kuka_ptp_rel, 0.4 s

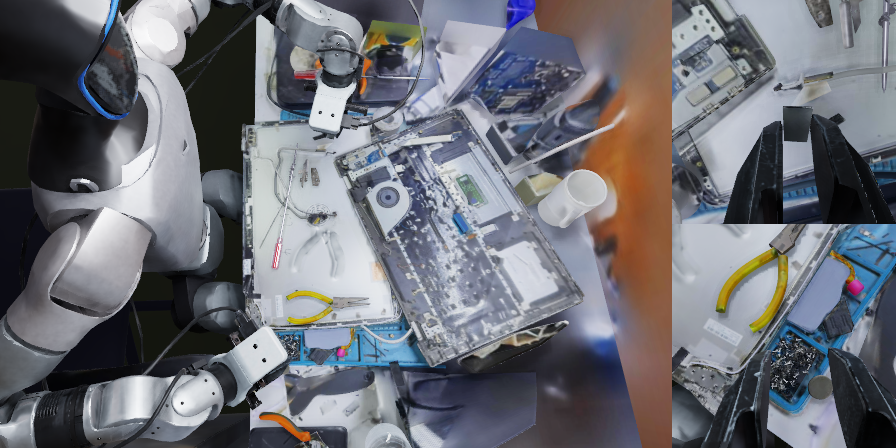R joints 49 -49 -25 -47 36 34 29, 142 -213 67, 56 37 -74, 53 -85 -2, 30. L joints -49 72 -53 -13 -8 19 -74, 234 154 47, -10 -30 -95, -96 27 2, 12. Camera 222 -244 712, 2 32 -95, 100 -5 0

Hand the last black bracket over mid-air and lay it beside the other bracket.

R: PTP_REL {A1 0.15, A2 -0.49, A3 0.00, A4 0.07, A5 0.67, A6 0.12, A7 -0.59}
R: GRIP(29.4)
L: PTP_REL {A1 1.20, A2 -1.75, A3 -1.20, A4 2.47, A5 1.37, A6 -1.72, A7 1.70}
L: GRIP(0.0)
